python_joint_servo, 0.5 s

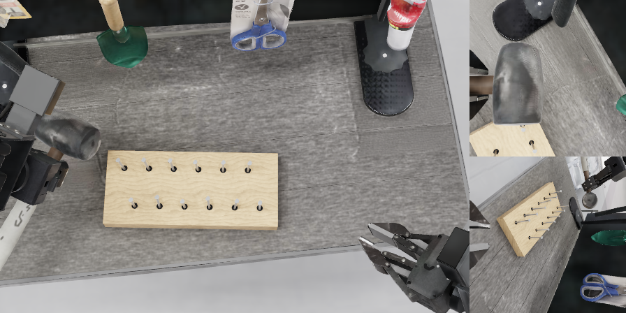R joints -18 -70 77 -104 -44 -19 -3, 333 -195 120, 59 65 -47, 74 -67 0, 18. L joints -44 44 -54 -91 65 68 12, 481 223 117, 31 -16 -94, -54 -84 -3, 21. Camera 162 7 1112, 29 -3 -96, -11 -99 0
right.servo_j([-0.309, -1.215, 1.350, -1.815, -0.766, -0.334, -0.058])
right.gripper.move(0.018)
left.servo_j([-0.764, 0.765, -0.945, -1.591, 1.141, 1.186, 0.206])
left.gripper.move(0.021)

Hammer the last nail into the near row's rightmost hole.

right.gripper.move(0.019)
left.servo_j([-0.715, 0.699, -1.152, -1.424, 0.806, 0.917, 0.177])
left.gripper.move(0.000)
